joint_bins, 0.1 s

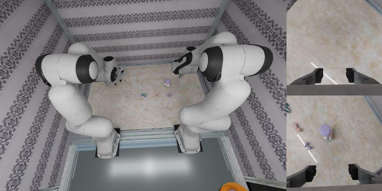R joints -13 4 11 -148 -1 151 -15, 444 -329 157, -1 1 -100, 84 -54 -1, 63. L joints -13 10 3 -146 -1 156 -3, 448 234 122, 0 0 -100, 65 -76 0, 47. Camera -191 -2 981, 49 1 -87, -5 -100 -5

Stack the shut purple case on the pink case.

128 127 128 128 128 128 127 208 128 128 128 128 128 128 128 158
